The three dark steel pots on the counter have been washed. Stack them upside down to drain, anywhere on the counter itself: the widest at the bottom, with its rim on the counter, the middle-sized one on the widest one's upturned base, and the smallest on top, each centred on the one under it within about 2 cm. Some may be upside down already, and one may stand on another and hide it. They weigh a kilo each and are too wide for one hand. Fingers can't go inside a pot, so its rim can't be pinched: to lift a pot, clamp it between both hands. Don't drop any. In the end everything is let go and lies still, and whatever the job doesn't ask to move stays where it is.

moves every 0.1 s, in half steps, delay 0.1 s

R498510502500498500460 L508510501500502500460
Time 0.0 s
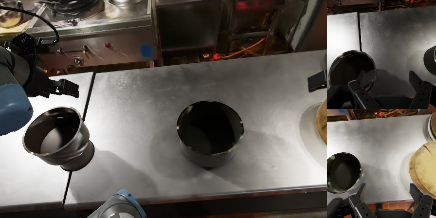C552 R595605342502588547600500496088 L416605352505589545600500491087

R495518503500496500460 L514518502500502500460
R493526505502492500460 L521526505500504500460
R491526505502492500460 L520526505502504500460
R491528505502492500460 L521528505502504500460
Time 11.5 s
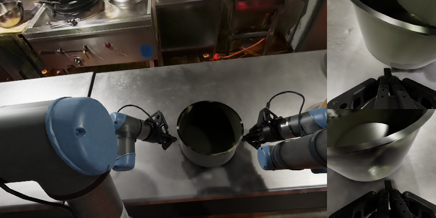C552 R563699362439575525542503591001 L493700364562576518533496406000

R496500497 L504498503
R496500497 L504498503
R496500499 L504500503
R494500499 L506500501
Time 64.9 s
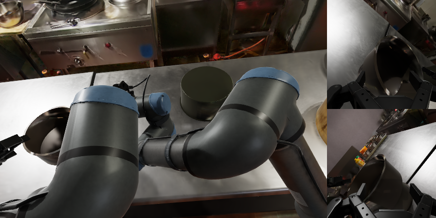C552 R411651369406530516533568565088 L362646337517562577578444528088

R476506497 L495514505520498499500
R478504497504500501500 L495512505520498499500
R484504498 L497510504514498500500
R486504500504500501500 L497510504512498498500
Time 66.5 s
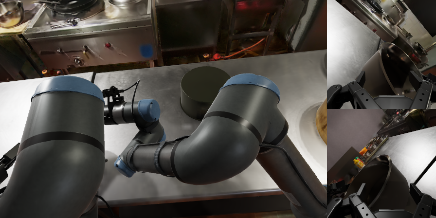C552 R402652368406528519533565568088 L361651340516538591576436514088

R494506499 L502504502504498499500
R494506499 L502506502
R494506499 L502506502504500499500
R494504499 L501506504504500499500
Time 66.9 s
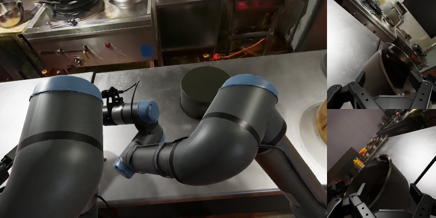C552 R401653368406528520534565568088 L361652340515536592575436513088

R494504501 L501504504
R494504501 L502504502504500499500
R494504501 L502504502504500499500
R494506499 L502506502506500499500
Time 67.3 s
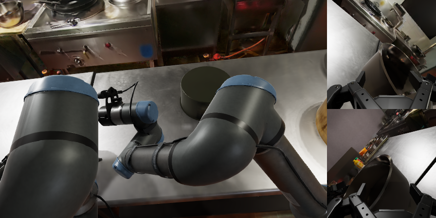C552 R400653368406528520534565568088 L361652341515534593575435511088

R496506499 L502504502
R498504500 L502504500
hold
hold
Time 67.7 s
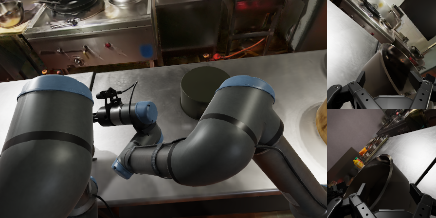C552 R400653368406528520534565568088 L361653341515531594575434510088

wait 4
R494500497 L503500505
R491500495 L505498507
R487500492 L509498507
R493500495 L505498505
R493498495 L505500505
R493498495 L505498507
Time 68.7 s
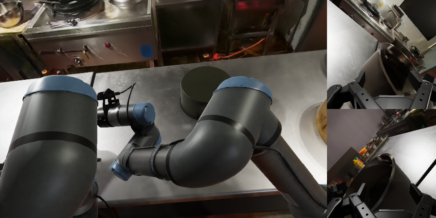C552 R398653367406528520534565568088 L362653342515532594575434510088

R491498495 L507498505
R493498495 L505498505
R494500497 L505500505
R495500495 L505500505
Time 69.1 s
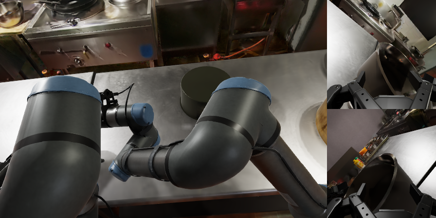C552 R397653366406528520534565568088 L363653343515532594575434510088

R494500497 L505500505
R495500495 L505498505
R496500497 L503498505
R496500497 L504498503
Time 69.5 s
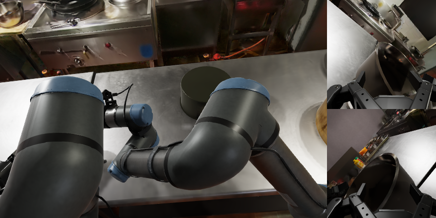C552 R396653365406528520534565568088 L364653343515532594575434510088

R496500497 L504500503
R494500497 L506500503
R495500495 L505500505
R496500497 L503500505
